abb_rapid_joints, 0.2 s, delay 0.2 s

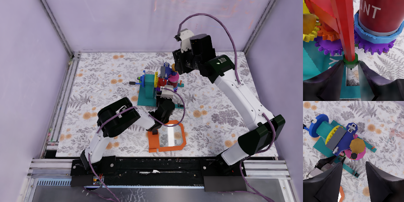R joints 28 89 97 -45 0 -2, 375 -95 323, 72 40 -57, 51 -86 3, 41. L joints -63 125 59 46 -52 -11, 377 -37 71, 98 -8 -17, -9 -100 -5, 22. Camera -194 15 965, 51 2 -86, 1 -100 -1
T_ROB_R: MoveAbsJ [28.2,88.6,97.1,-45.3,-0.4,-1.9], vmax, fine, tool0;
T_ROB_R: g_MoveTo 40.6;
T_ROB_L: MoveAbsJ [-62.8,124.6,59.2,46.1,-52.1,-11.0], vmax, fine, tool0;
T_ROB_L: g_MoveTo 22.5;

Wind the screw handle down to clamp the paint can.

T_ROB_R: MoveAbsJ [28.1,89.4,95.1,-42.6,-0.4,-1.9], vmax, fine, tool0;
T_ROB_R: g_MoveTo 31.7;
T_ROB_L: g_MoveTo 0.0;
